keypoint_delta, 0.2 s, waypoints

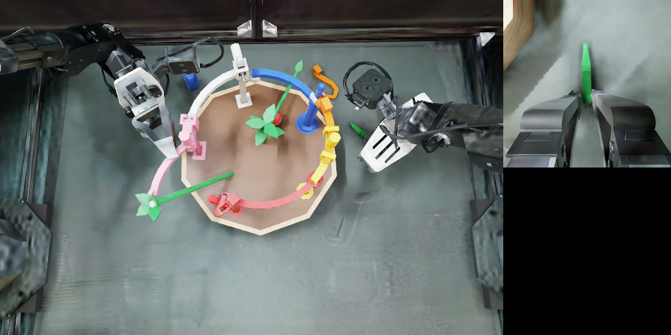R 216 702 206, -18 96 20, 73 0 68, 8. L -126 560 145, 55 -1 -83, 0 100 -1, 9. Camera 718, -1 98 22, 100 1 0

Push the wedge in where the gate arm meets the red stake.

R500493499507499504495499494 L499500498503491503503509502
